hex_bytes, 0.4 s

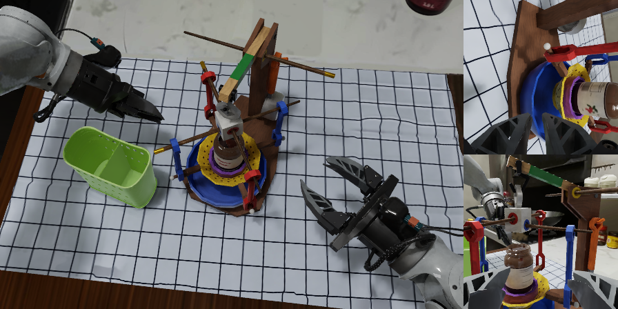R 137 615 247, -72 0 70, 70 1 72, 54. L -141 678 388, 76 64 -12, 59 -75 -31, 9. Camera 806, 0 91 42, 100 0 0

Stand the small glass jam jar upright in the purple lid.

done
